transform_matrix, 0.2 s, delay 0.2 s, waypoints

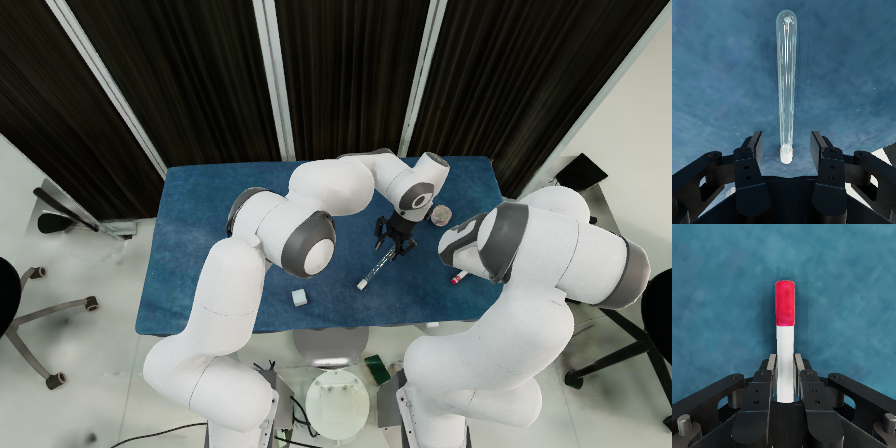R 357 -410 30, 0 -1 -100, -80 -61 0, 14. L 395 -151 75, -38 31 -87, -67 -74 2, 43. Camera -89 13 1160, 47 -1 -88, -1 -100 1
right matrix: 0.606 -0.796 0.002 0.357 -0.796 -0.606 -0.007 -0.410 0.007 0.002 -1.000 0.030; gripper: 0.014
left matrix: 0.636 -0.674 -0.376 0.395 -0.597 -0.738 0.314 -0.151 -0.490 0.025 -0.871 0.075; gripper: 0.043

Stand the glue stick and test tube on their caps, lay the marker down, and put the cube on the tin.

right matrix: 0.606 -0.795 -0.004 0.354 -0.795 -0.606 0.000 -0.410 -0.002 0.003 -1.000 0.030; gripper: 0.000
left matrix: 0.636 -0.673 -0.376 0.397 -0.584 -0.739 0.336 -0.149 -0.504 0.006 -0.863 0.074
